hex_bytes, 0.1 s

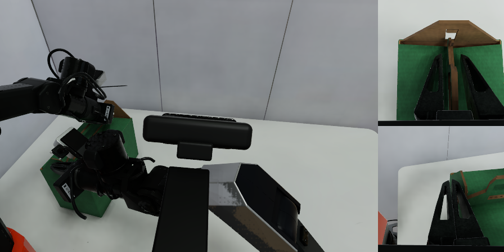R -274 403 356, -91 18 37, 37 0 93, 0. L -235 424 567, 17 71 68, 97 0 -24, 19. Camera 593, 0 63 78, 100 0 0

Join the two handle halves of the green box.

7F77F2807800800800FFF7F57FB803800800800EFD
